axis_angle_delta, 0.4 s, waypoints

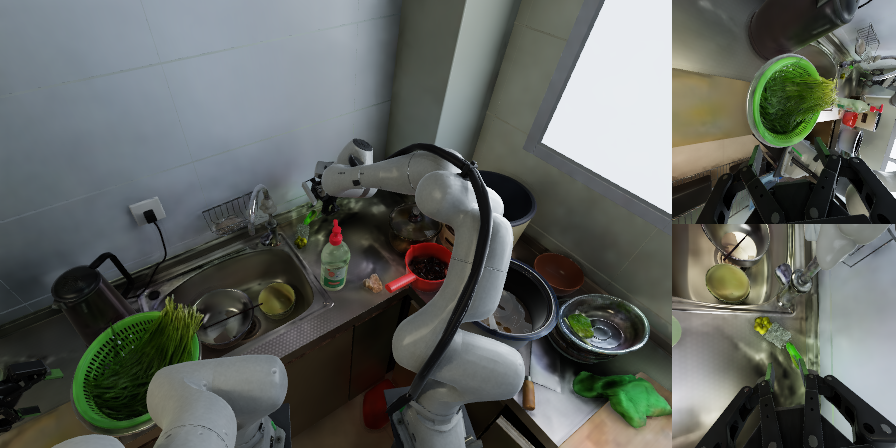R 704 -14 128, 15 43 -89, 80 48 37, 44. L 84 620 245, 40 -45 -80, 53 -59 61, 88. Camera -316 56 1079, 70 -10 -71, -14 -99 0

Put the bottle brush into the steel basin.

right position: 4.9 -1.4 -3.4; rotation: 0.31 -0.13 0.94 28.6; gripper: 4.9
left position: 0.0 0.0 0.0
